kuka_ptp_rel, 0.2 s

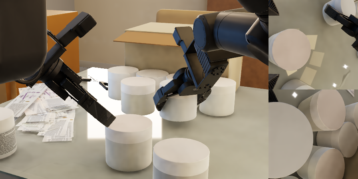R joints -43 -32 55 -84 -42 43 10, 572 -56 43, 46 50 -73, 74 -68 0, 98. L joints 7 29 -38 -146 43 72 35, 280 -11 105, 55 -43 -72, -63 -78 -1, 107. Camera -359 -398 397, 85 43 -30, 45 -89 0

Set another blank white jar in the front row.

R: PTP_REL {A1 0.23, A2 1.28, A3 -0.58, A4 0.83, A5 0.81, A6 0.05, A7 -0.27}
R: GRIP(58.0)
L: PTP_REL {A1 -0.71, A2 1.48, A3 -1.31, A4 0.50, A5 1.57, A6 -2.16, A7 1.45}
L: GRIP(108.0)
